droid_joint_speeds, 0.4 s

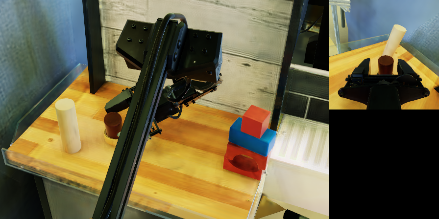R joints 8 63 -25 53 101 21, 333 170 45, -64 68 -35, 62 73 29, 50. Camera -144 -138 534, 70 33 -64, 43 -90 0

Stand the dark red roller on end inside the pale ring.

[0.03, -0.38, 0.16, -0.06, 0.05, 0.19, 0.11]
